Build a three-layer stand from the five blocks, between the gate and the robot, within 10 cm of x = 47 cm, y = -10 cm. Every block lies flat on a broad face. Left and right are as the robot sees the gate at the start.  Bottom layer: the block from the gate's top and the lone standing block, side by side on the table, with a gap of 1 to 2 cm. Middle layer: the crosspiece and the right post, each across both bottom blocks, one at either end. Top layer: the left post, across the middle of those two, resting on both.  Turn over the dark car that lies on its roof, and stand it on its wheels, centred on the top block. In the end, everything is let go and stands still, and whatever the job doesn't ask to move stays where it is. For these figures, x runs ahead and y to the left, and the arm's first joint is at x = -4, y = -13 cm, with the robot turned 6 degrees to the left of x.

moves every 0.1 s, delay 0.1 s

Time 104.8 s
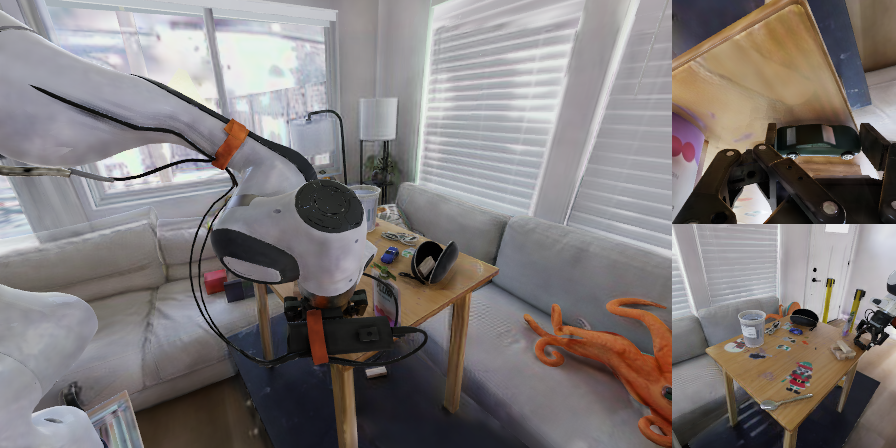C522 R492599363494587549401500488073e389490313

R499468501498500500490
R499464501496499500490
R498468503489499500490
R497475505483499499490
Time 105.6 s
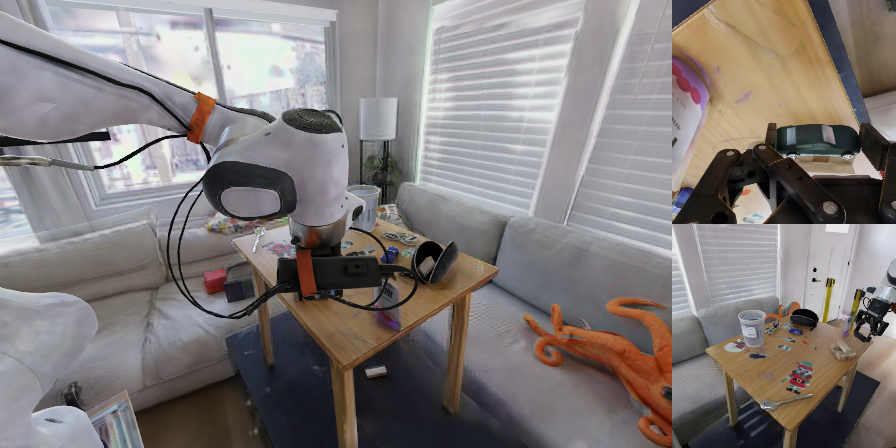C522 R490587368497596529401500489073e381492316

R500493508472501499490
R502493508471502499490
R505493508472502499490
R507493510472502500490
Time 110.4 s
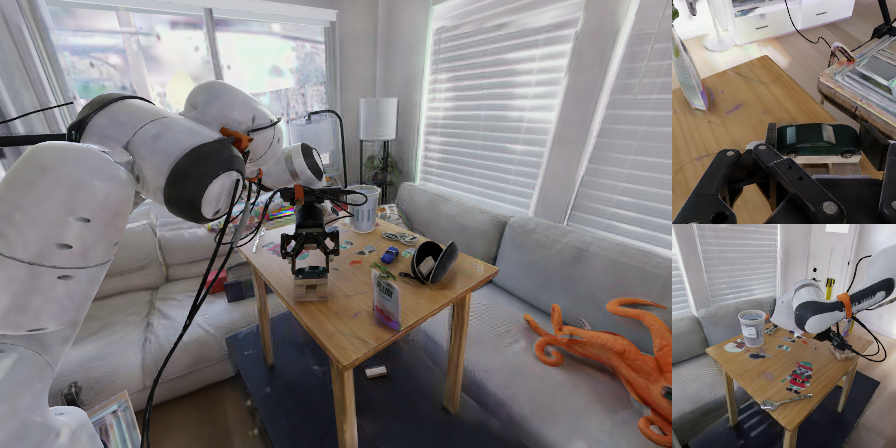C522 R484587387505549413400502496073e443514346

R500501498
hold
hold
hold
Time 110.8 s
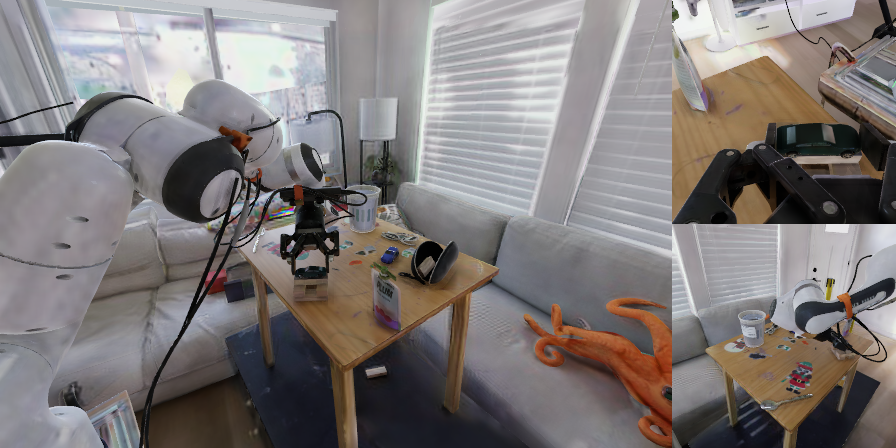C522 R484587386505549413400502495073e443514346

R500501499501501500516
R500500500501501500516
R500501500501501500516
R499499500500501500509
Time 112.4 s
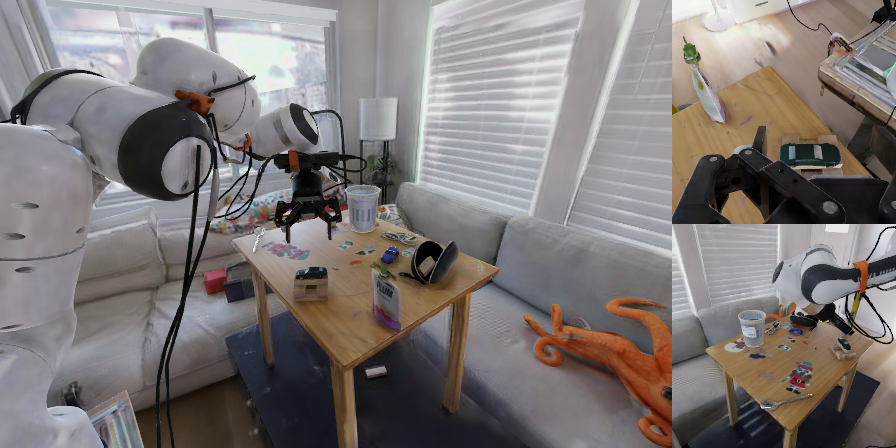C522 R484570389505560420400505497089e436506341

R499500504501499504500
R499500504501499504500
R499500504501500503500
R500500503
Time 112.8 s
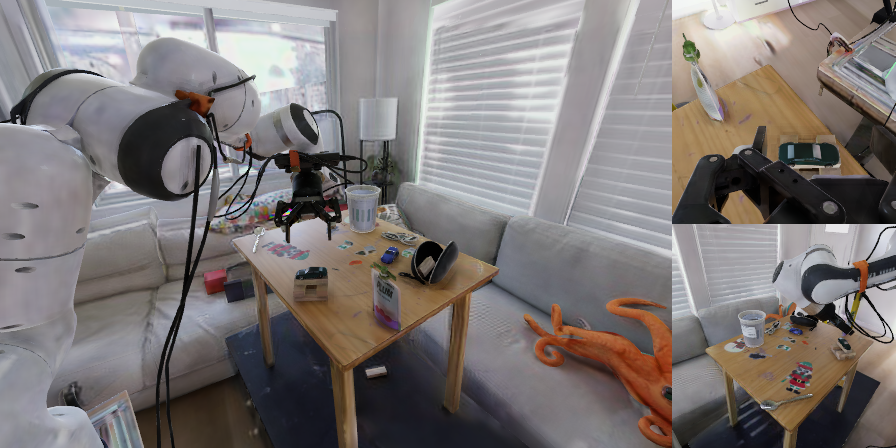C522 R483570390505561421400504496089e436507341

R500500503
hold
hold
hold
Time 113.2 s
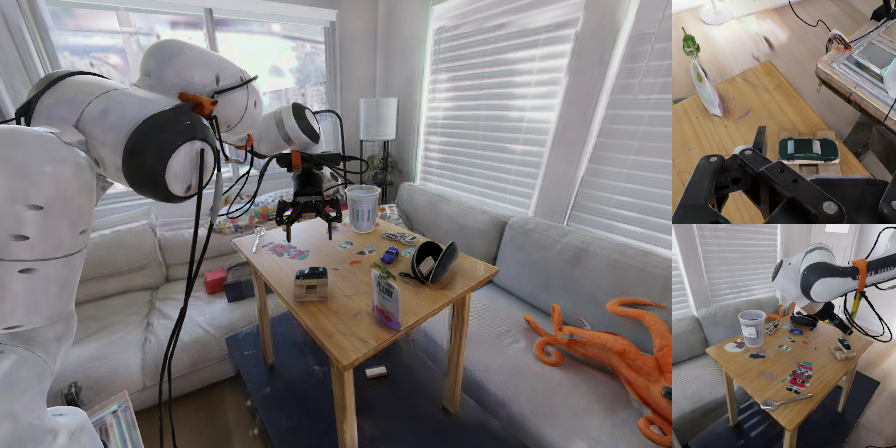C522 R484570391504562422400502496089e437507342

R499498498
R499498498
R499498498
R499499499
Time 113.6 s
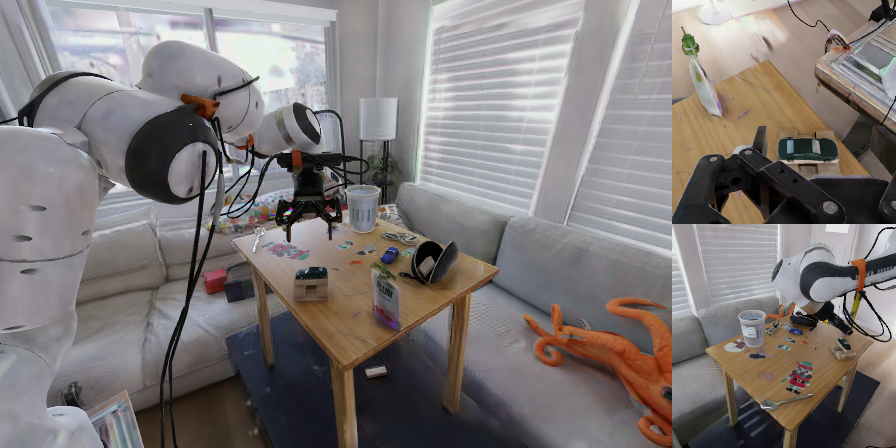C522 R484570391504562421400502497089e437507342

hold
hold
hold
hold
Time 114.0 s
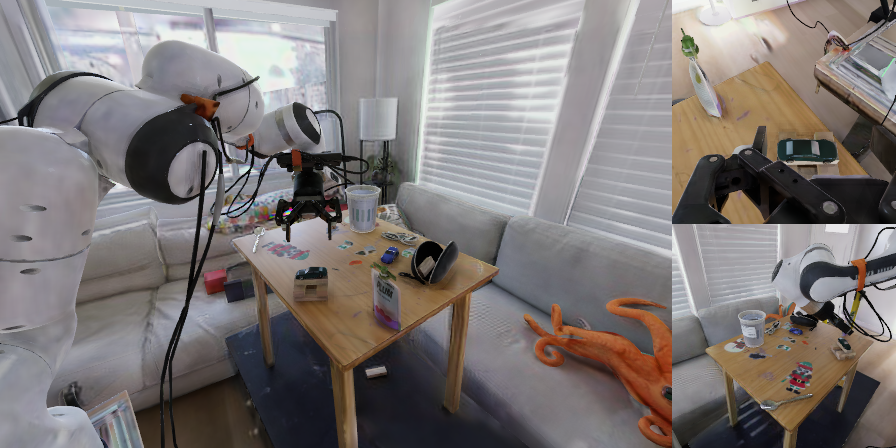C522 R483570391504561421400501497089e437507342

hold
hold
hold
hold
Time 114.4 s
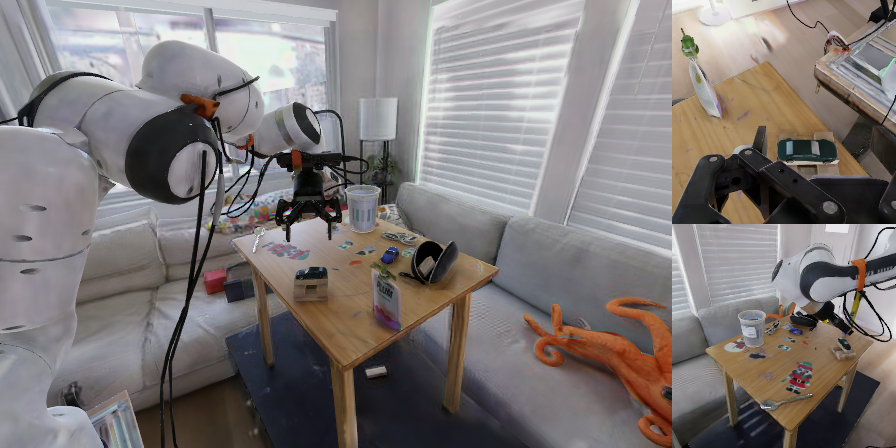C522 R483570391504561421400501497089e437507342

hold
hold
hold
hold
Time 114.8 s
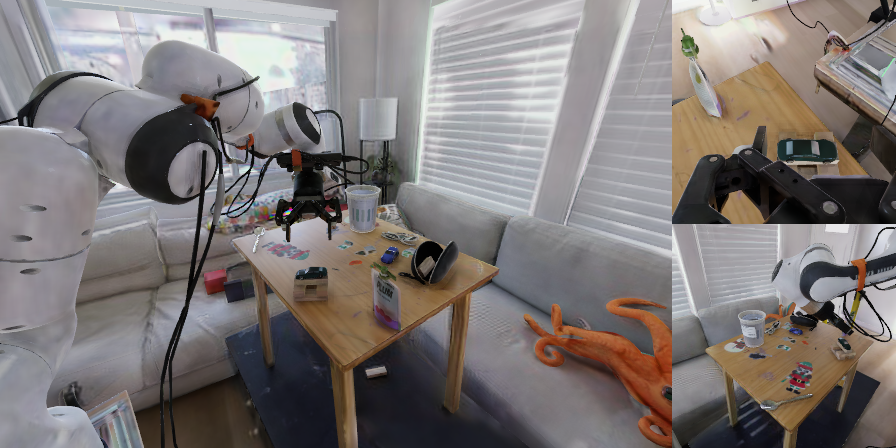C522 R483570391504561421400501497089e437507342

done
